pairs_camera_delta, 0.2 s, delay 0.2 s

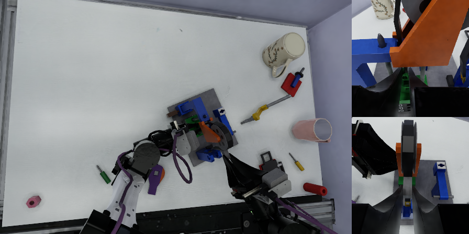R 137 108 531, -44 -86 24, 89 -39 24, 12. L 70 25 603, 91 -36 18, 37 93 2, 9. Camera 700, 23 -12 -97

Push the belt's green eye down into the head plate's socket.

R: position x=+3 y=-2 z=-17 rotation rx=+0.9 ry=-1.1 rz=+0.2 grip=-12 | L: position x=-8 y=+2 z=+17 rotation rx=-2.8 ry=-2.0 rz=-2.1 grip=-7
